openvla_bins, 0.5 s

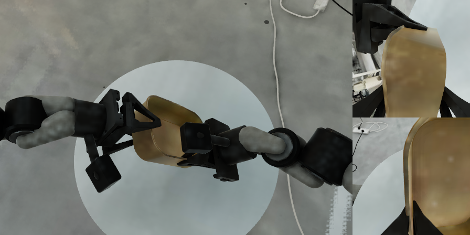R 14 84 552, -77 33 54, -10 -91 41, 2. L -54 22 521, 77 17 61, -60 51 62, 55. Base. Camera 709, -3 -36 -93

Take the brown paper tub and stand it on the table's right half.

128 128 128 128 128 128 4 128 130 129 127 128 128 228 128 128 128
